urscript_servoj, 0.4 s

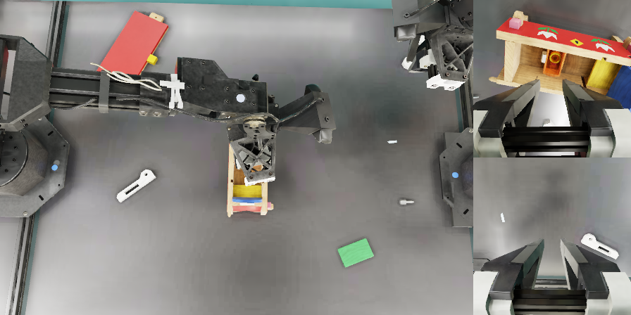R joints -49 -22 39 10 65 -53, 175 -270 152, -1 21 -98, 100 1 -1, 17. L joints 2 22 -8 1 77 -11, 21 11 117, 1 3 -100, -97 -23 -2, 23. Camera -173 14 812, 25 2 -97, 3 -100 -1
servoj([-0.8542, -0.3810, 0.6797, 0.1792, 1.1421, -0.9251]) # right
rq_move(182) # right
servoj([0.0383, 0.3913, -0.1415, 0.0122, 1.3474, -0.1958]) # left
rq_move(157) # left

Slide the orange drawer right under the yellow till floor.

rq_move(179) # right
servoj([0.0436, 0.3485, -0.1976, 0.0742, 1.4135, -0.9616]) # left
rq_move(255) # left
